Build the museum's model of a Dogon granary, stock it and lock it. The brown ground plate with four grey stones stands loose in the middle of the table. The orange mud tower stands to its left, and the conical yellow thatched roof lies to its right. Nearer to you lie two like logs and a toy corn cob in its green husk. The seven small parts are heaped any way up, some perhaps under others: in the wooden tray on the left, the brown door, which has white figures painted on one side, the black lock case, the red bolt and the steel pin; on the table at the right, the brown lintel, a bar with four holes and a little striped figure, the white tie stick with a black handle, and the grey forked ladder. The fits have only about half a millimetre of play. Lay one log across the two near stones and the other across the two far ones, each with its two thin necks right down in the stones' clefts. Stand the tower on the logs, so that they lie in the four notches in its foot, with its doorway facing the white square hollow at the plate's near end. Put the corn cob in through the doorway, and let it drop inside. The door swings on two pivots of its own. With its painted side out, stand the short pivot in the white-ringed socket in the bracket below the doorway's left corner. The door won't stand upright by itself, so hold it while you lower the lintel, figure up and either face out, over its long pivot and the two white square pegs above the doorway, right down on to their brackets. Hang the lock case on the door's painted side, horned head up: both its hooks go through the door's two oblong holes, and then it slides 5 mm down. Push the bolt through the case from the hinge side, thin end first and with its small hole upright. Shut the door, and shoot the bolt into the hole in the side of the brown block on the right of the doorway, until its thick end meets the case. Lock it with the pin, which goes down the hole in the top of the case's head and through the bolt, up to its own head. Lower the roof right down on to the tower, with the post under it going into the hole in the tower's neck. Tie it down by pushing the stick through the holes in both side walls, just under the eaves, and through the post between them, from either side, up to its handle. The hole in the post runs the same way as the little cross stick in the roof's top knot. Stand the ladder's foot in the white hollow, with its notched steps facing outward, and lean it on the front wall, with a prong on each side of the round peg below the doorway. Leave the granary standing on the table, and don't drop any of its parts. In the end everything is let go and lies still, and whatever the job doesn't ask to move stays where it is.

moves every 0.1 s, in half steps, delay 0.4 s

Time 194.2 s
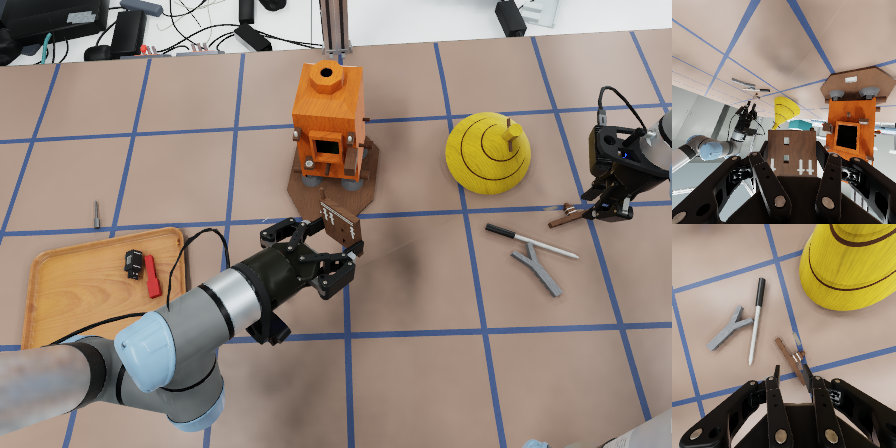C565 R610686346485599498519505598039 L498647320570537561429522567072

R493486504478436505500
R493486504478436505500
R493486504478436508500
R493488504476436509500
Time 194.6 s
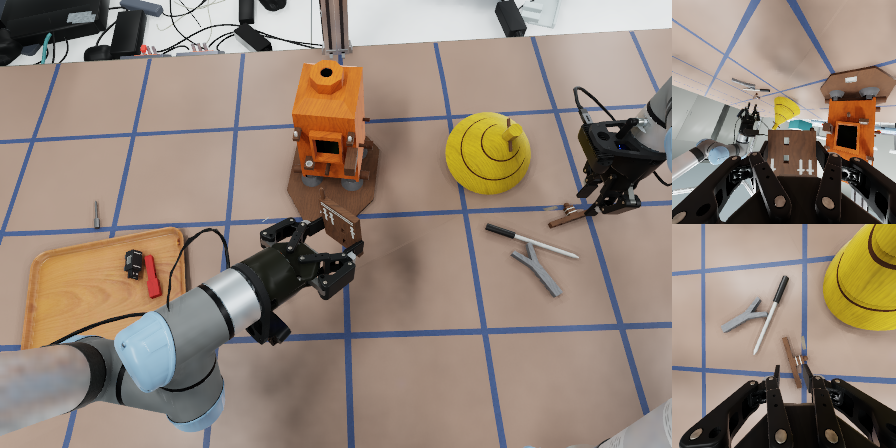C565 R609684346487598485493514599039 L498647320570537561429522567072

R494488505478436511500
R494488505476436512500
R494488505476438512500
R494488505475438513500
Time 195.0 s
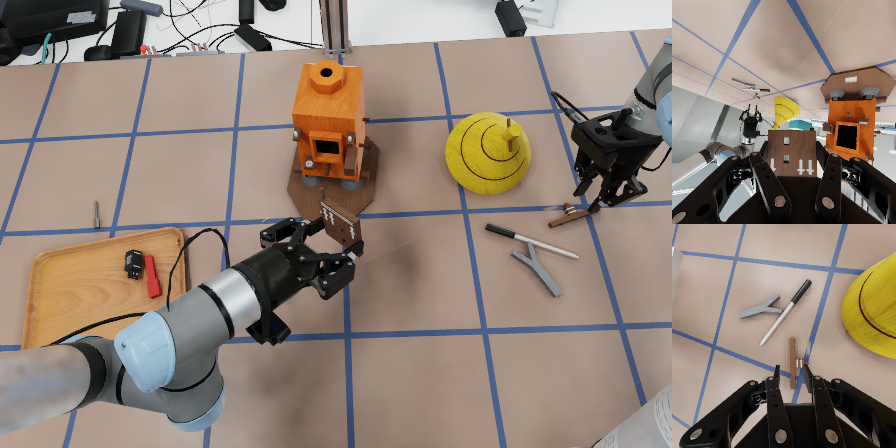C565 R608683347491596474467522592039 L498647320570537561429522567072

R495490507476438515500
R495490507474438516500
R496492508476440518500
R496494508474440519500
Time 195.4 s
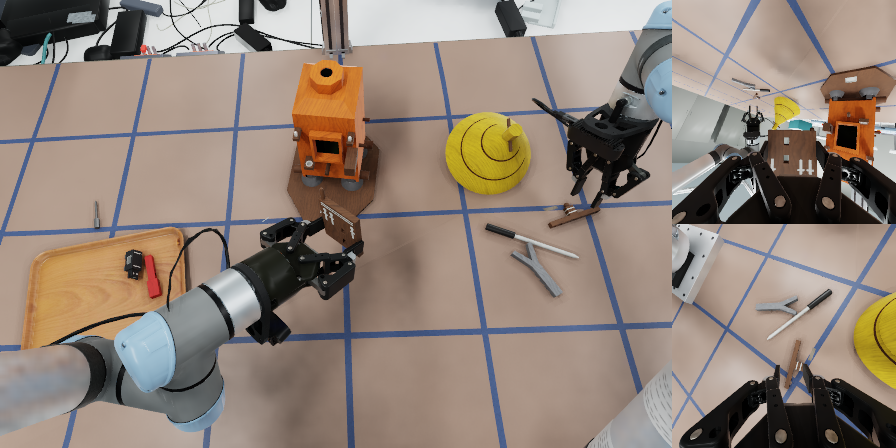C565 R608681348495593463443528577039 L498647320570537561429522567072

R496496508474440519500
R496496511473440520500
R496498511473442520500
R497498513471442522500
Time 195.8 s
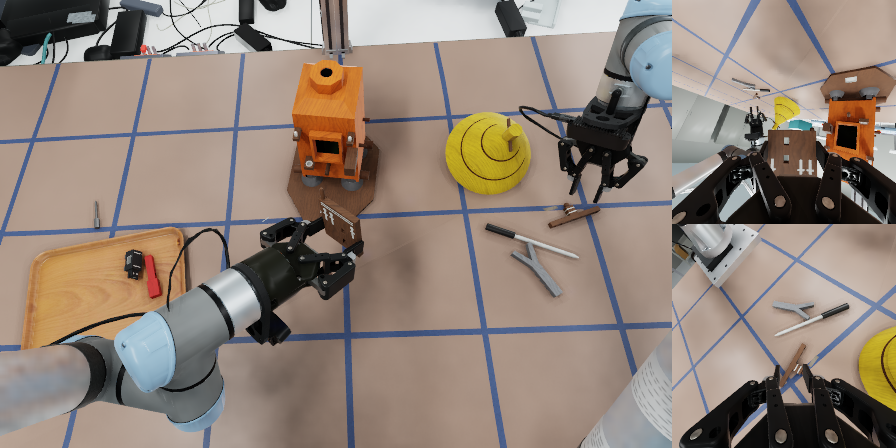C565 R607680349500588453424530557039 L498647320570537561429522567072

R497502513471442522500
R497502513472444523500
R498502510477458519500
R498504510479462518500
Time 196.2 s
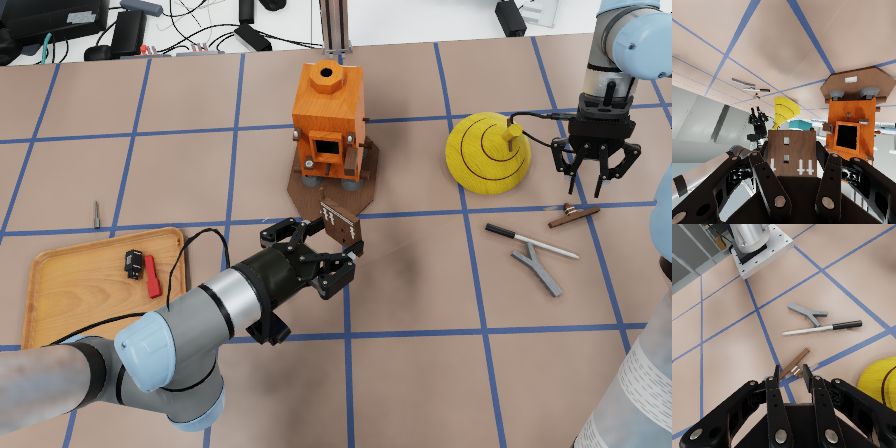C565 R607680350505583444410528533039 L498647320570537561429522567072

R498504510480466517500
R498506510482466515500
R498504507485474513500
R498504507486476512500
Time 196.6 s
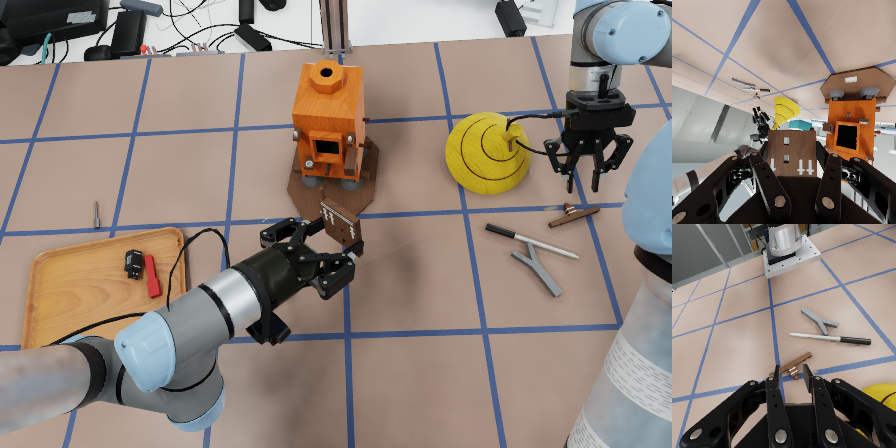C565 R607680352511577437403522509039 L498647320570537561429522567072

R499504506488478510500
R499504506488480510500
R498506504488480510500
R498506504486482509500
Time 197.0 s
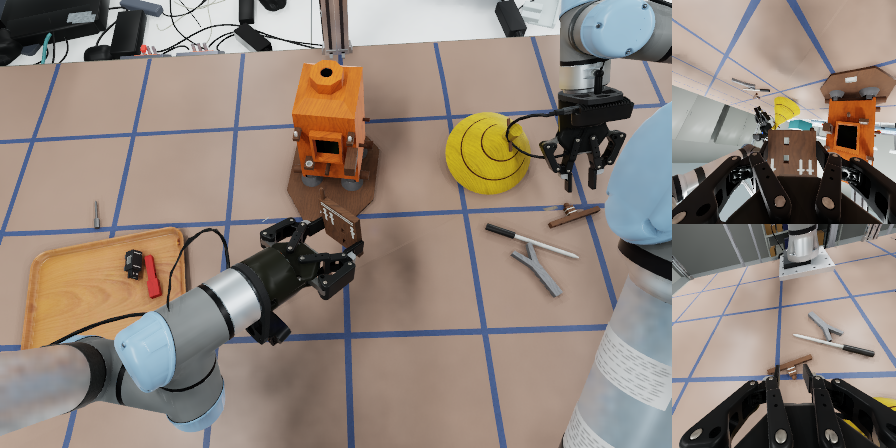C565 R607680353515573433401516495039 L498647320570537561429522567072

R498504504488484507500
R498504504490484506500
R498504504491486508500
R498504504491486508500
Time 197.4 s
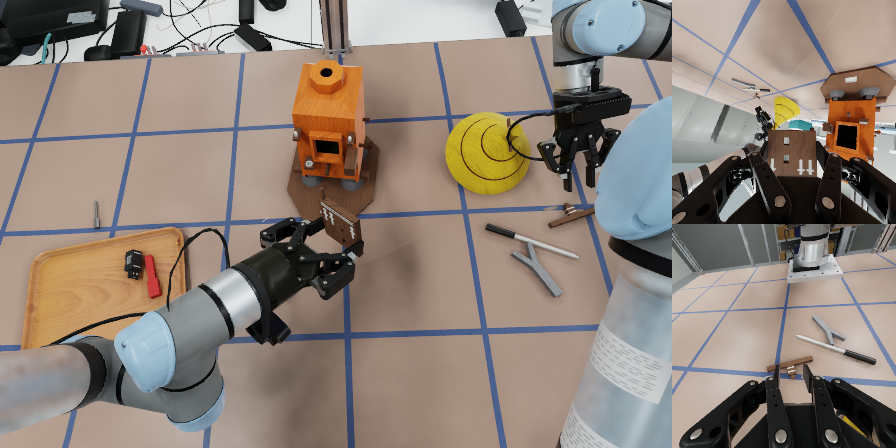C565 R607681354518570431402511486039 L498647320570537561429522567072

R498506504491486508500
R498506504491486508500
R498506504491484508500
R498506504491484508500
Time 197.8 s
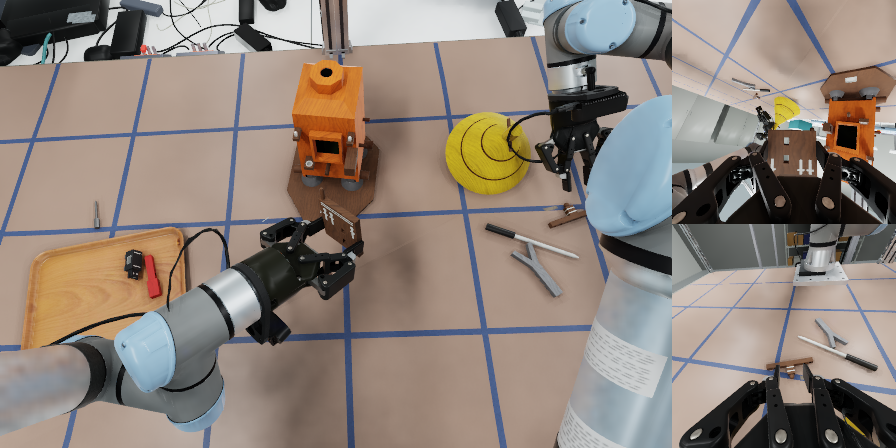C565 R607682354520568429402507479039 L498647320570537561429522567072

R498504504492488506500
R500502503494492505500
R498500501497494503500
hold
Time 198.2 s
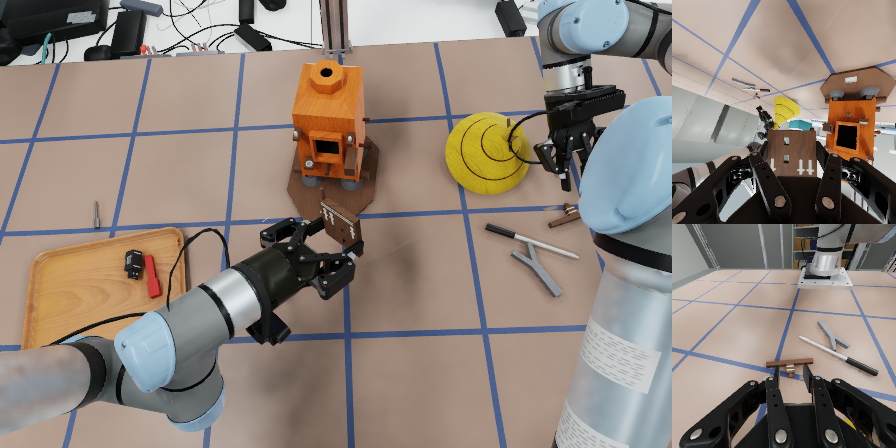C565 R607682355522566428404503474039 L498647320570537561429522567072

hold
hold
hold
hold
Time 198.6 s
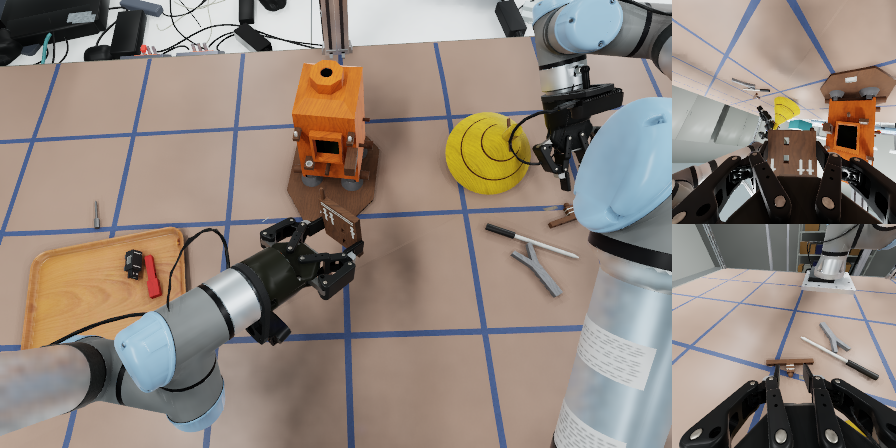C565 R607683355523565427405500470039 L498647320570537561429522567072

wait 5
R502512499500502500494
R502524496500502500494
R502534493500502500494
R504544492
R502548490
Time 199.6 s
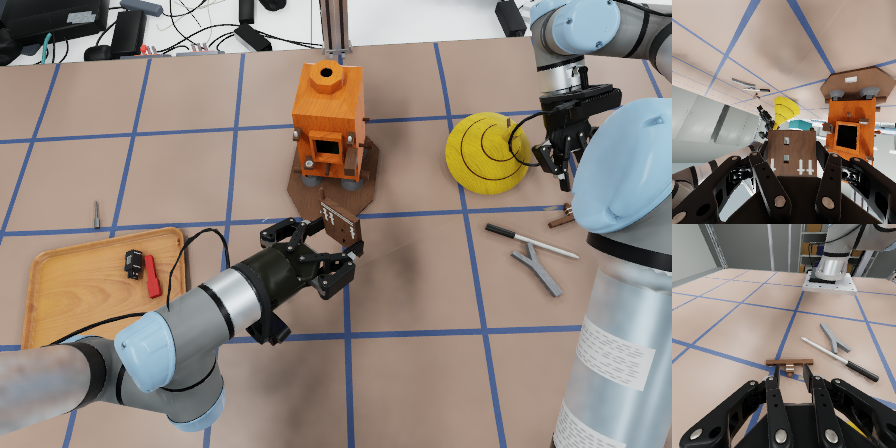C565 R606683355524565427405500469039 L498647320570537561429522567072

R506548485
R508546478
R508542472
R509536474
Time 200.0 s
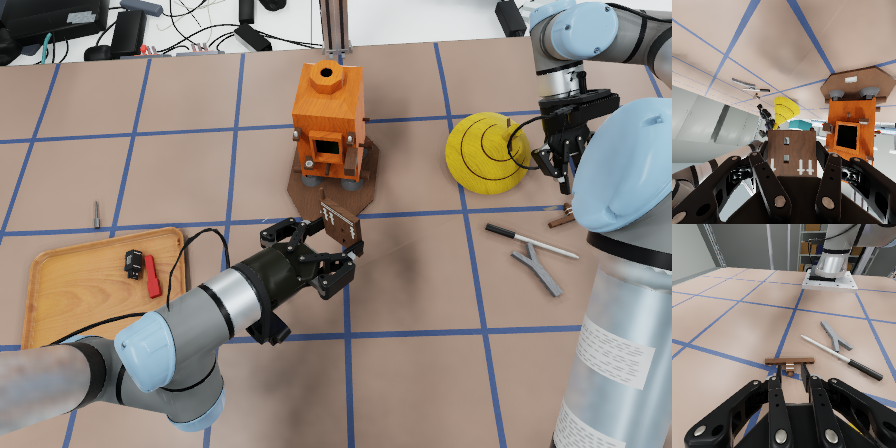C565 R606686354523565427405500469032 L498647320570537561429522567072

R509530474
R511524475
R509516482
R505510488
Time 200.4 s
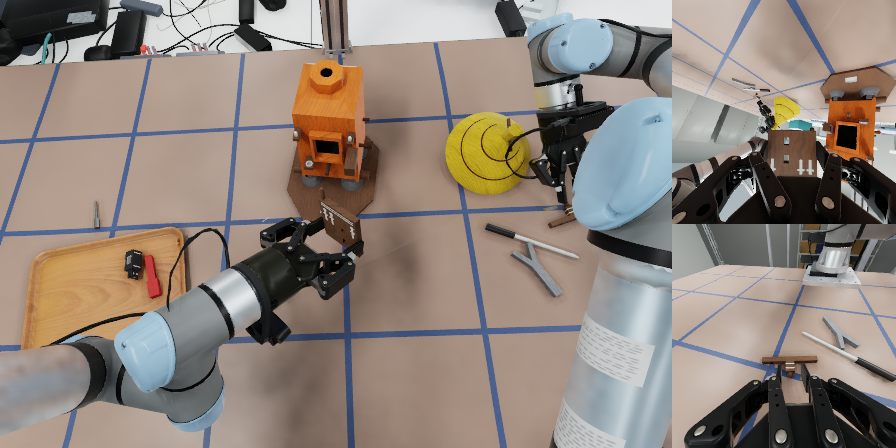C565 R607691352523564427405500470032 L498647320570537561429522567072

R505506493
R503502497
R502500499498500501468
R501500502497500500468
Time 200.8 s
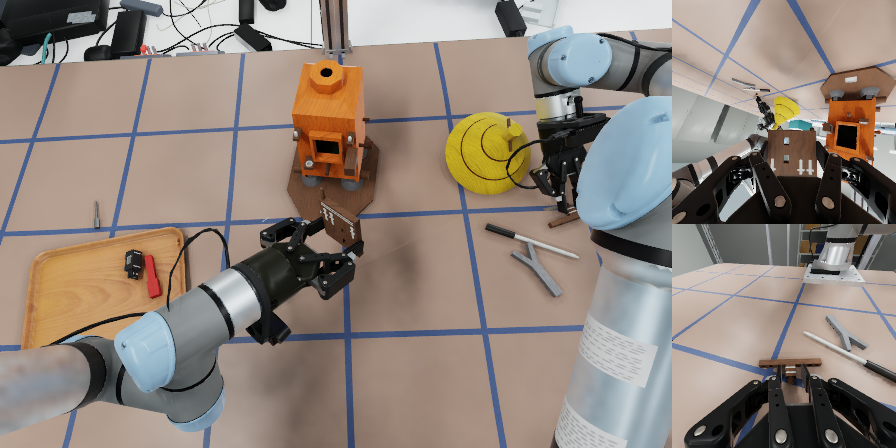C565 R608695349523564427405500470032 L498647320570537561429522567072

R500498503497500500468
hold
R498502501500500500483
R500502500500500500485
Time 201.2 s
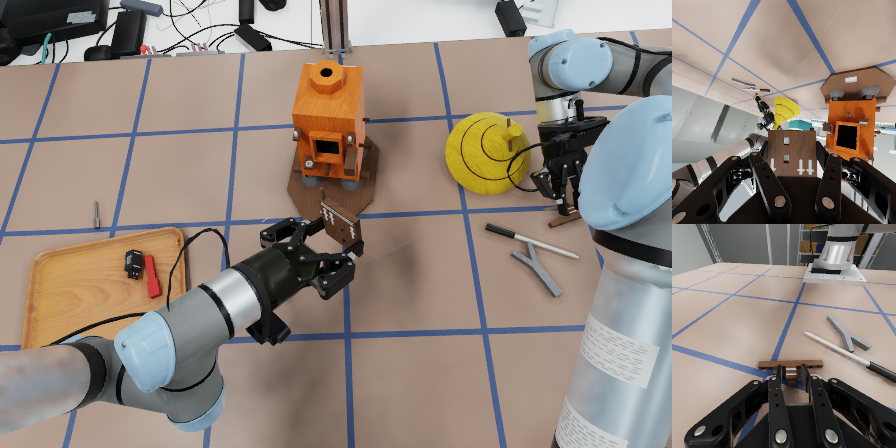C565 R608695348523564427405500470032 L498647320570537561429522567072

R499502498500500500485
R499502498500500500485
hold
hold
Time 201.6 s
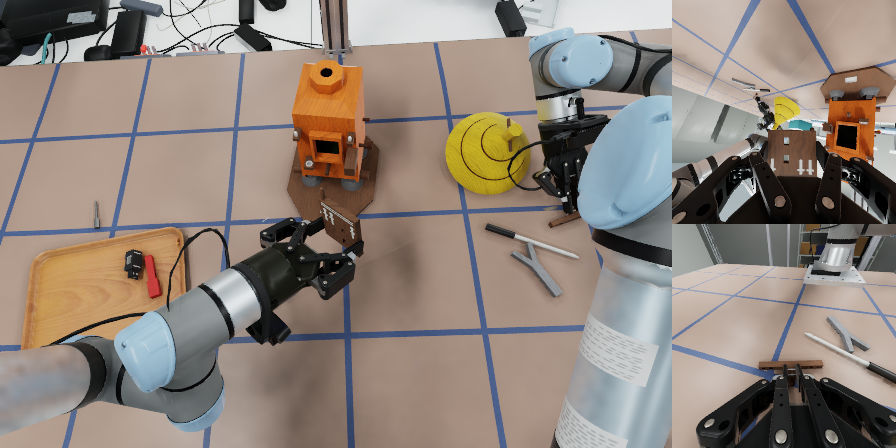C565 R609695349523564427405500470016 L498647320570537561429522567072

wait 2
R500476500
R500452500
R500426500
R500406500
R500420503
R500442503
R500464503
R501478502
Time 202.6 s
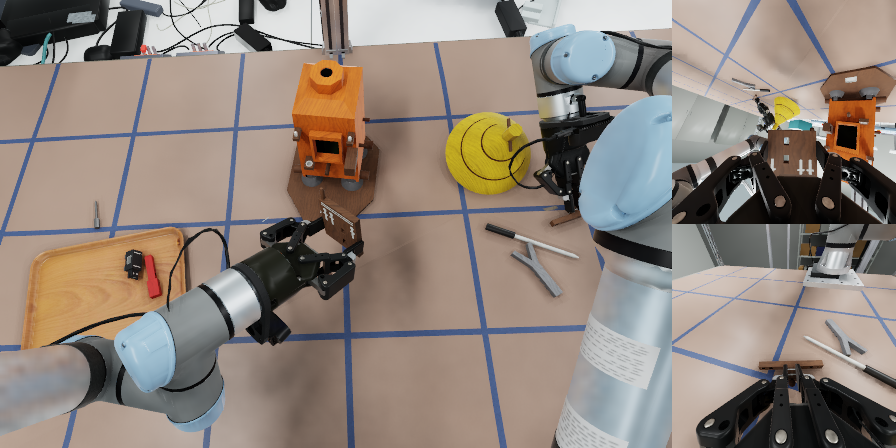C565 R608691348523563426405499470016 L498647320570537561429522567072

R501486502
R501490502
R500494500
hold
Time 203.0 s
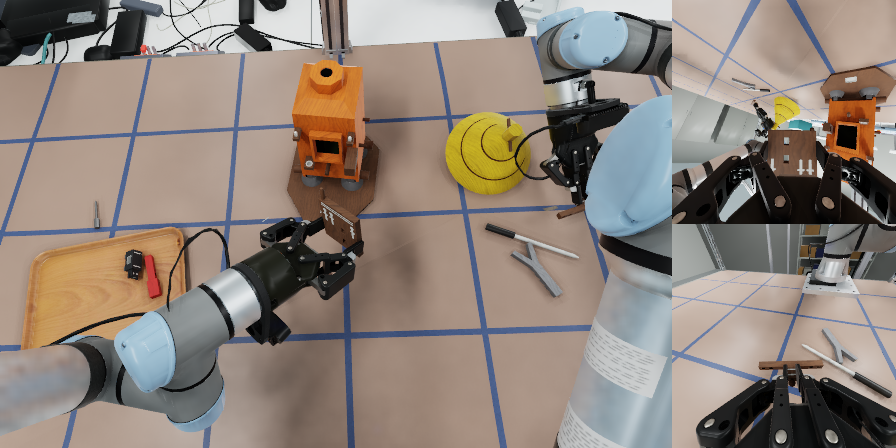C565 R608684348523563426405499470016 L498647320570537561429522567072

hold
hold
R500504500
R500504500
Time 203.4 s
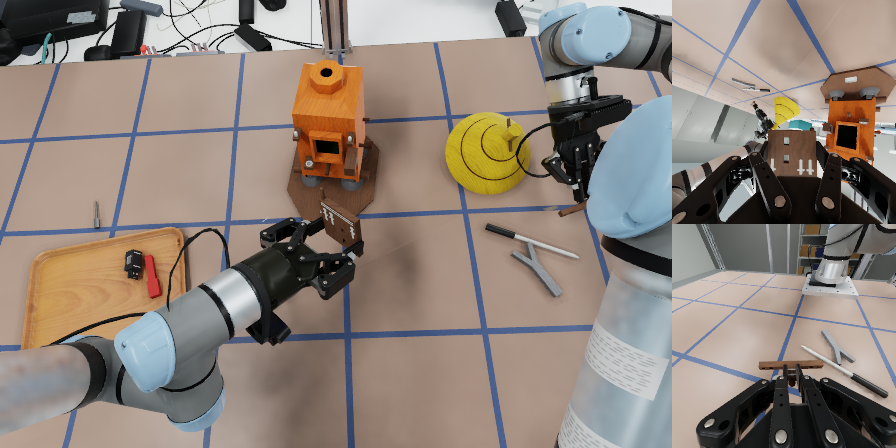C565 R608682349523564427405500470016 L498647320570537561429522567072

R500504500
R500504500
R500504500
R502504499
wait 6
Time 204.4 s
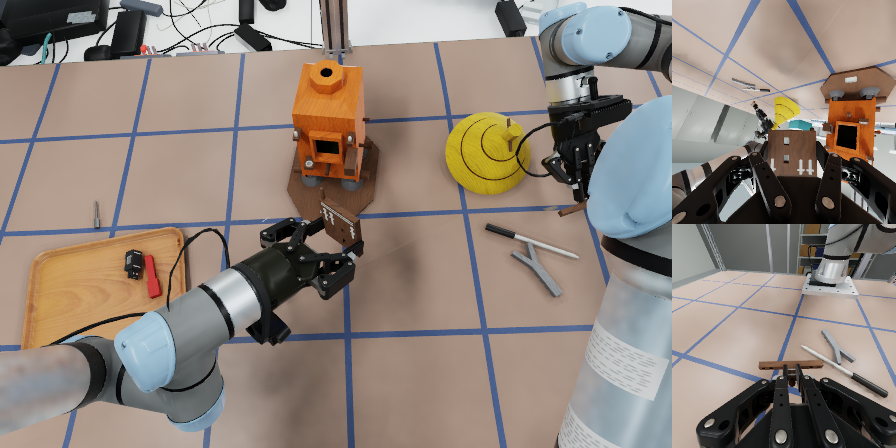C565 R608682349523564427405500470016 L498647320570537561429522567072

R494488499503500497490 L495504509
R487478497507500496490 L491508518504500502490
R483468496510500494490 L486512527
R479458497512500493490 L484514534507500505490
R478454495514500491490 L483514535507500505490
R478452495514500491490 L482514538507500505490
R478452495514500491490 L481514539507500505490
R478452495514500491490 L481514539508498504490
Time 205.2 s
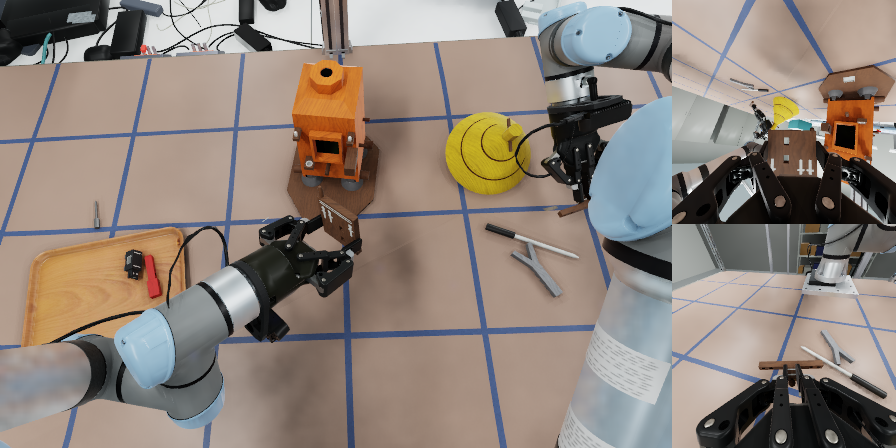C565 R608681348524565428405501470016 L497647321569537562429521567072

R482462497510500494490 L484512531505498503490
R481462495513500494490 L484512531505500503490
R479462497513500494490 L484512531505500503490
R476460494515500493490 L484514534507500505490
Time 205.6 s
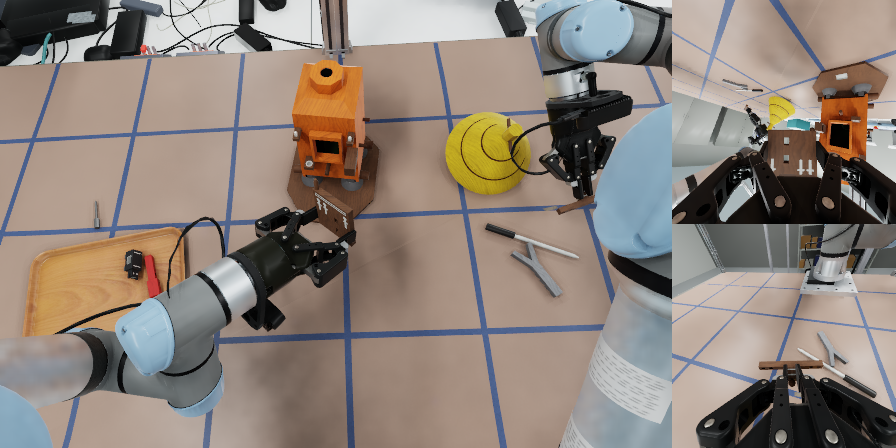C565 R605676347526568431405506470016 L495649326569537563429518568072

R474458493515500493490 L482516538507500505490
R474456493516500492490 L481516539508500504490
R474456493516500492490 L481516539508500504490
R474454493516500492490 L479516541508500504490
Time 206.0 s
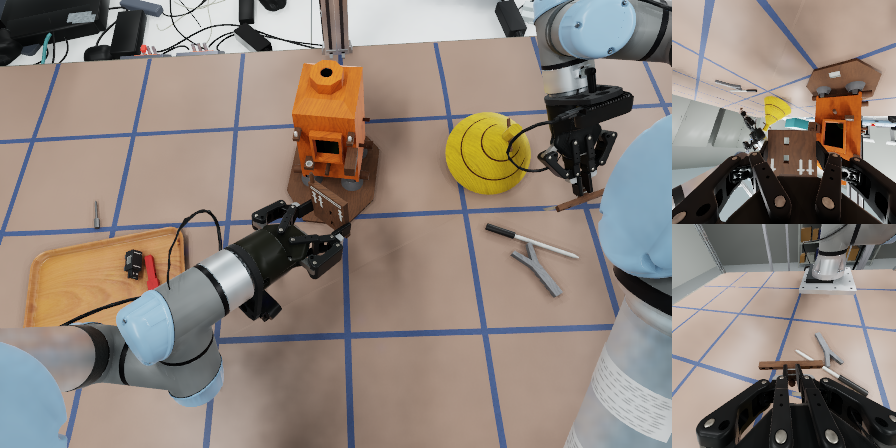C565 R603672347528570434405510470016 L493650330568536564428515568072

R474458493516500492490 L482514538507500505490
R474458493516500492490 L481516539507500505490
R472460492518500493490 L482516541508500506490
R472460492518500493490 L482516541508500506490
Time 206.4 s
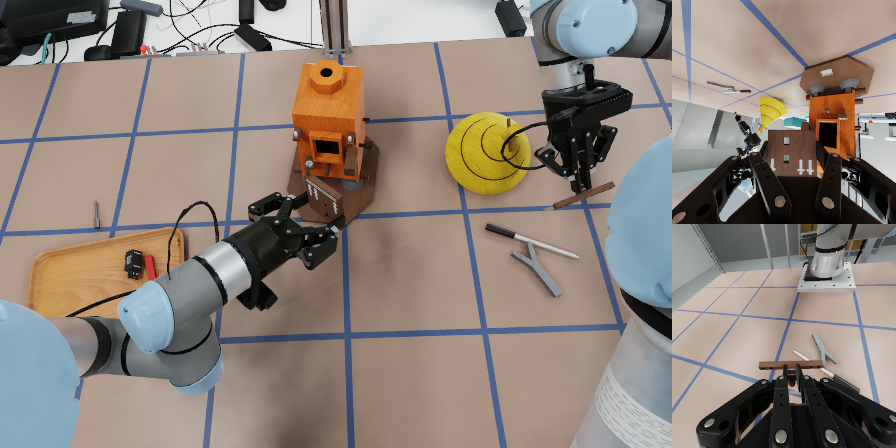C565 R600667346530573439405515471016 L491652334567535565428512568072

R471462493518500493490 L481516542508500506490
R471462493518502493490 L481516542508500506490
R471462493518502493490 L481518542507502505490
R471462493518502493490 L479518544507502505490
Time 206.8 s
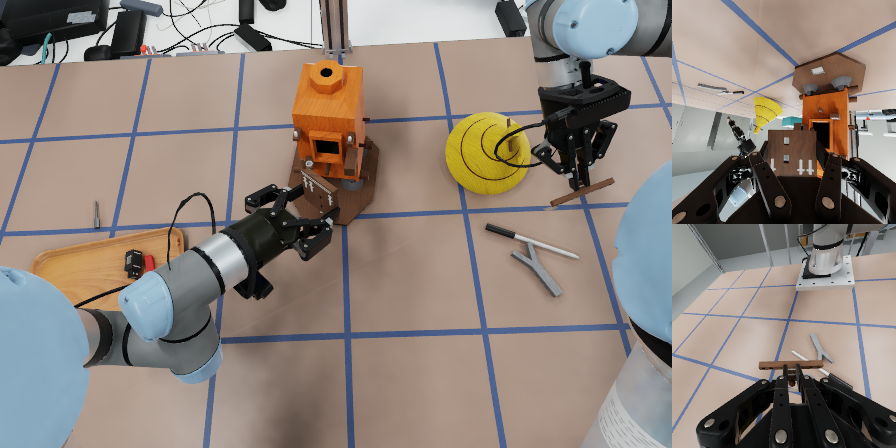C565 R597663345533576443406519472016 L489654339566535566427508568072

R475468495516500494490 L484514537505502503490
R475468495516500494490 L492514538
R473470496516500494490 L501514538504500502490
R471470496517500496490 L506516542
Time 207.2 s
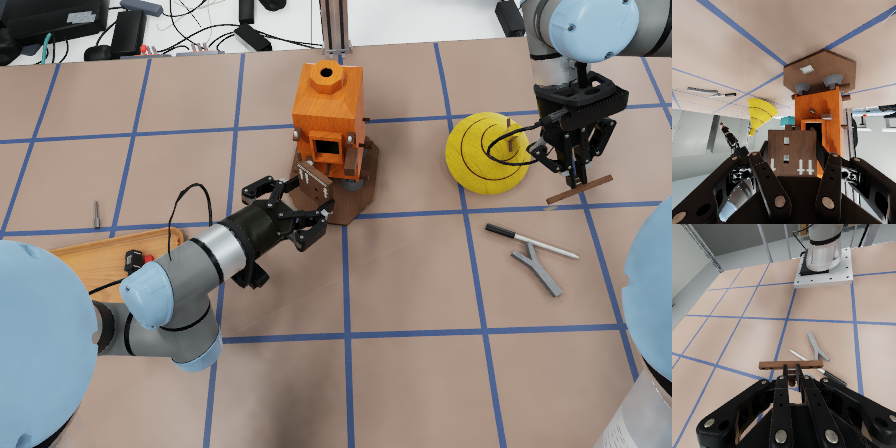C565 R594659344535579449407524474016 L487656344566534567427504569072

R469470494519500495490 L510516544
R468468496519502495490 L513518544
R468468496519502495490 L513518544501500502490
R468468496519502495490 L514518545
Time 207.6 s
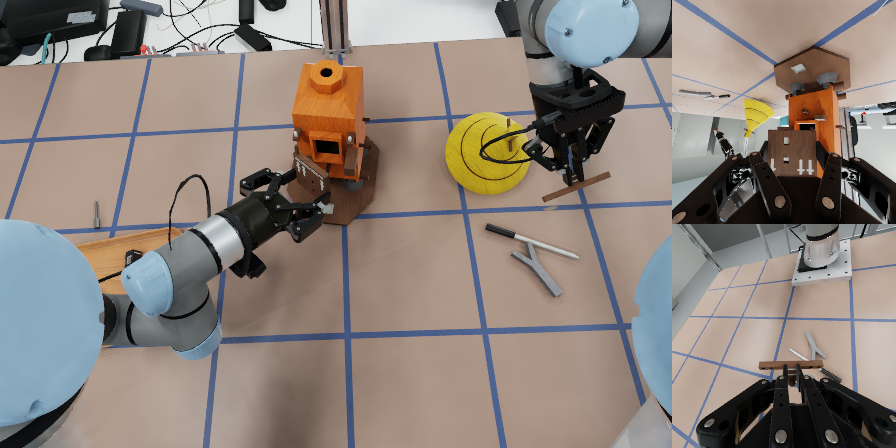C565 R591655343536581454407528475016 L485657348566534568428502569072

R473474496516500497490 L511514535
R472474497517500496490 L508510525
R469474497520500496490 L504506515
R465472498522502495490 L504504507
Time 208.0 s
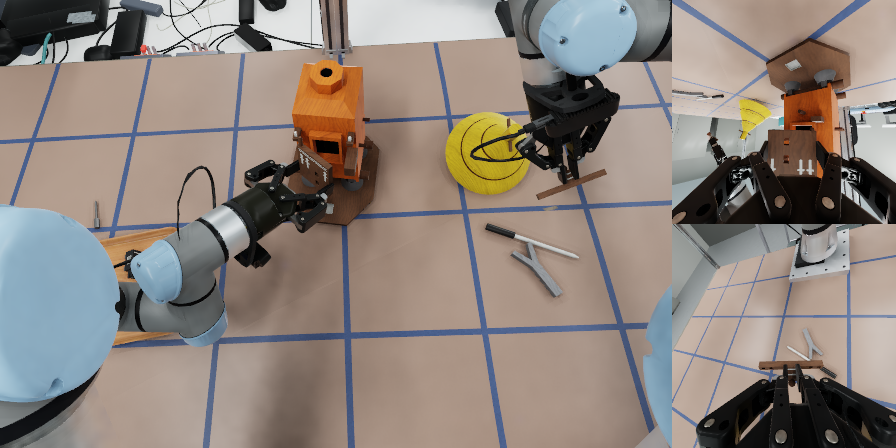C565 R587652343538583460408531478016 L487659354565533568428501569072

R460470499523502496490 L503504503
R460470499525502495490
R463472500523502496490
R462472501523500496490
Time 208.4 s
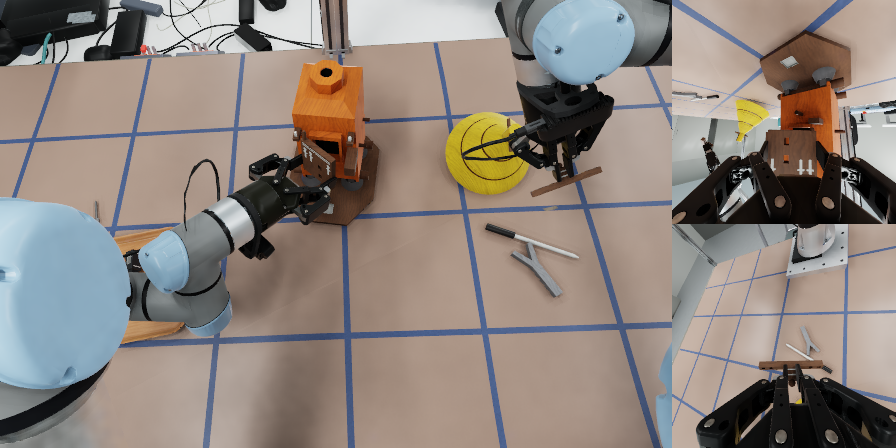C565 R584649342539585465408534480016 L488661357565533568428501569072

R460472502522500498490
R457474505523500499490
R455474506524502498490
R454474504524502498490
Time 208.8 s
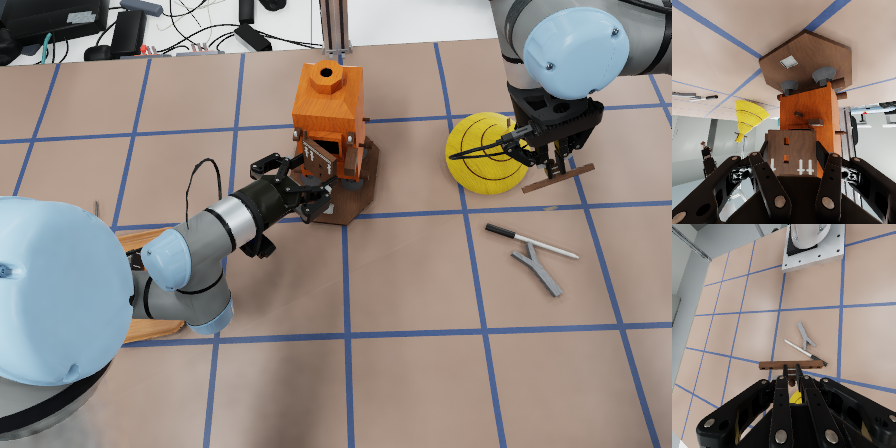C565 R579646342541587473409538484016 L488661358565533568428501569072

R457476505523502499490
R457476505523502499490
R457476507523500499490
R455478509524500501490
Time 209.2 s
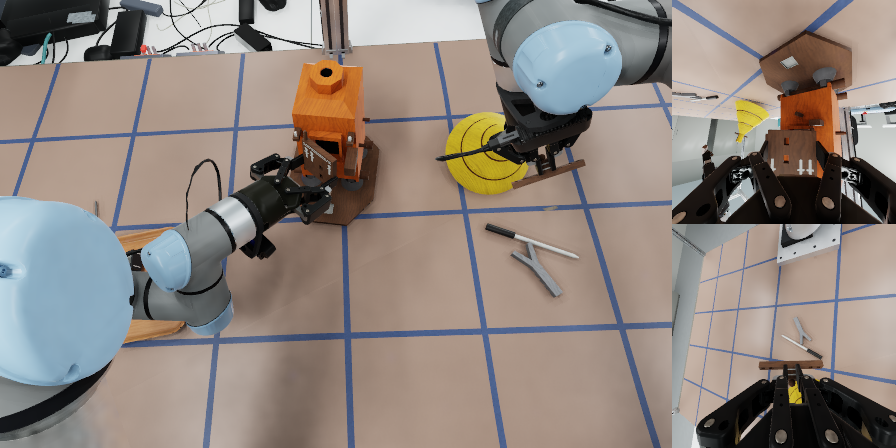C565 R575644343541589481409540488016 L488661358565533568428501569072

R454478510524500501490
R452478509523502502490
R452478509523502502490
R462480508517502502490
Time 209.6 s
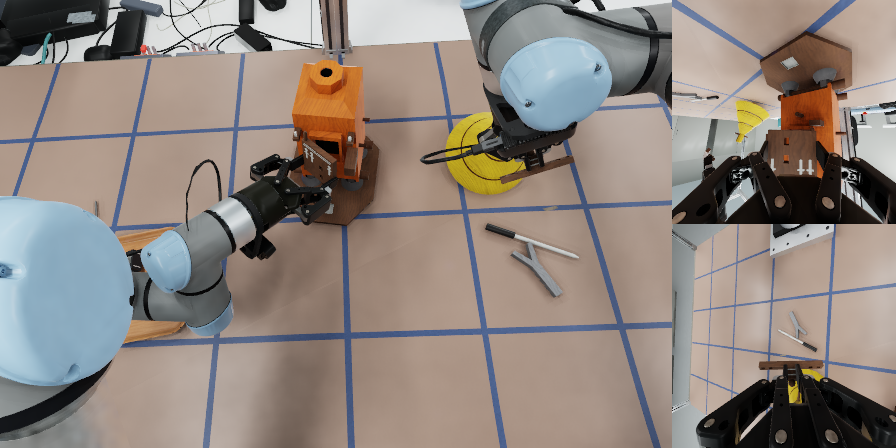C565 R569641343542590489409541492016 L488661357565534568428501569072

R462482508518500503490
R461482509518500503490
R458482509518500503490
R455482512521500503490
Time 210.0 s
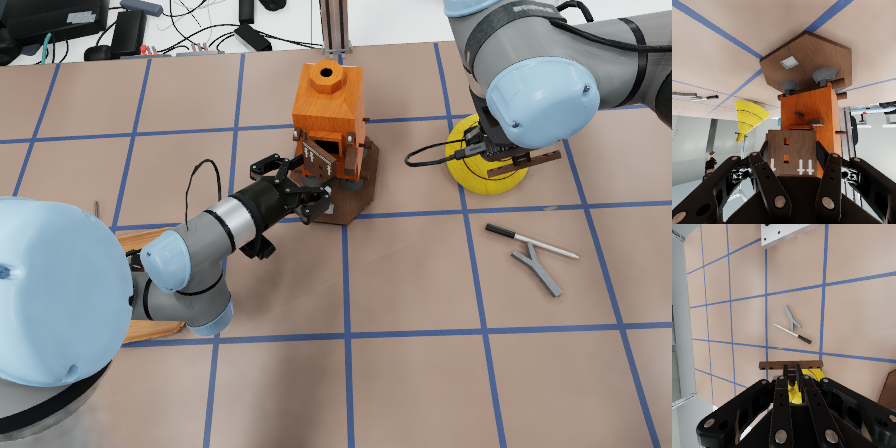C565 R564639344541591497409541496016 L488661357565533568428501569072

R454482510521500503490
R452482511521502503490
R454482510521502503490
R454482510519502505490
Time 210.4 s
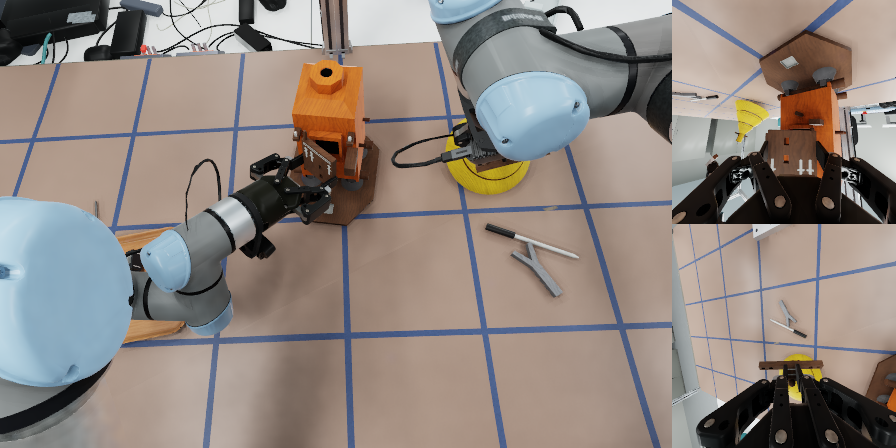C565 R560638346540591504409541499016 L488661357565533568428501569072

R452482511519500505490
R452484511518500506490
R451484513518500506490
R451484513518500506490
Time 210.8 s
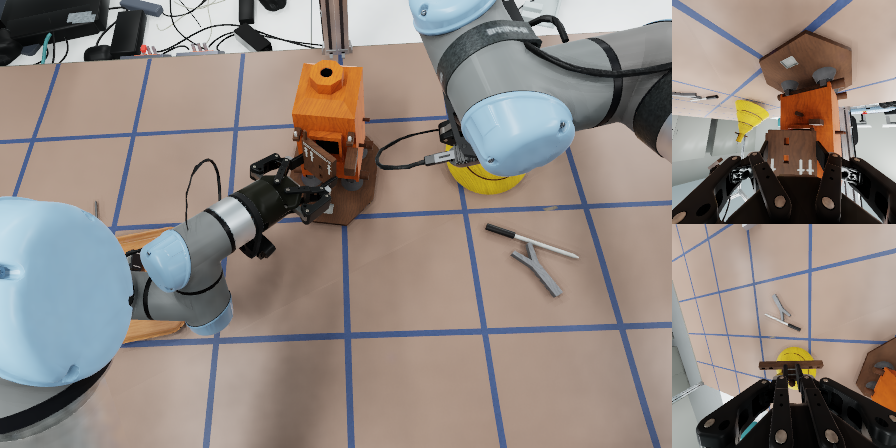C565 R554636347539591511408539503016 L488661358565533568428501569072

R451484513518500506490
R451484513518500506490
R455484512517500504490
R455486512515500506490
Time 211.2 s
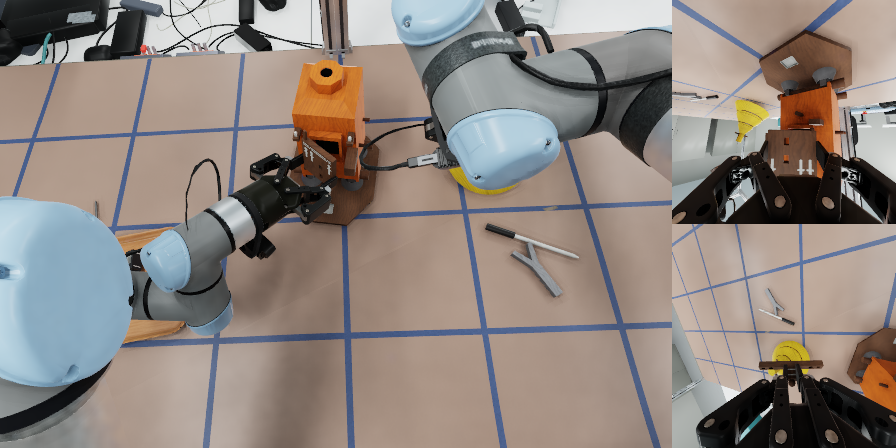C565 R549635348538591518407537506016 L488661358565533568428501569072

R455486512515500506490
R454488510515500506490
R452488511515500506490
R451490510515500506490
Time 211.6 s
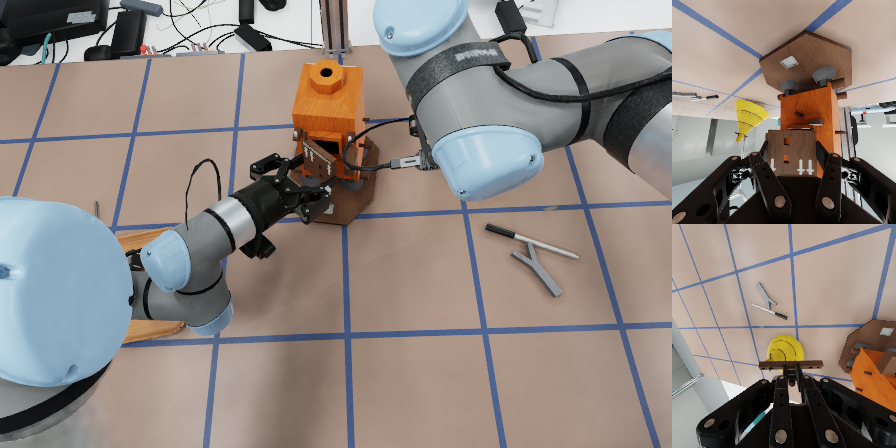C565 R543633350536590524407535508016 L488661358565533568428501569072

R449490511514500507490
R449490511515500508490
R449490511515500508490
R461490509512500505490
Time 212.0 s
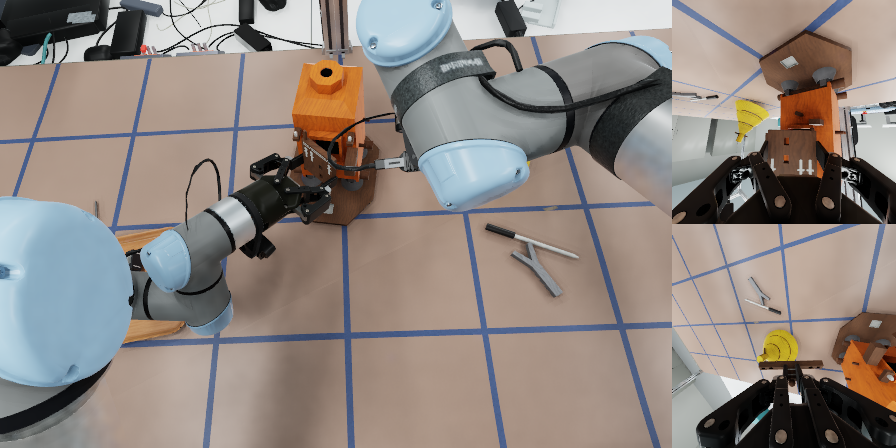C565 R538632351534589530406532510016 L488661358565533568428501569072

R460492508511500507490
R460494508511500507490
R457492507511500507490
R452492509512500508490
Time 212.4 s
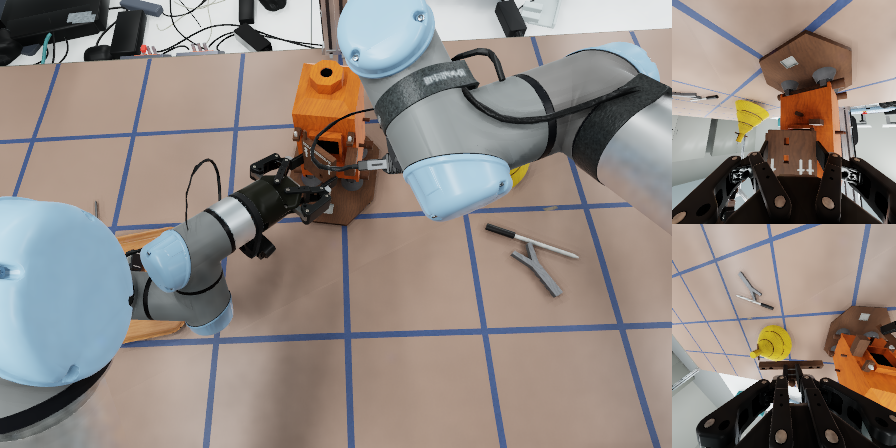C565 R532630353531588535405529512016 L488661358565533568428501569072

R451492510514500507490
R449490511514500507490
R449490511514500507490
R448488510514500507490
